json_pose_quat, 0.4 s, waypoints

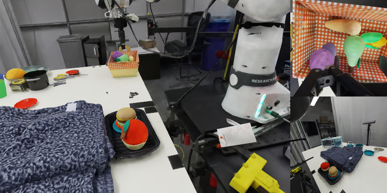R 325 -694 157, -1 0 -100, 1 100 0, 69. Camera 416 467 416, -16 -87 -46, -98 20 -5
{"arm": {"position": [0.325, -0.694, 0.157], "rotation": [0.005, -0.006, -1.000, 0.002], "gripper": 0.069}}

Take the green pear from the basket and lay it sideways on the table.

{"arm": {"position": [0.320, -0.694, 0.085], "rotation": [0.001, -0.040, -0.999, 0.001], "gripper": 0.070}}
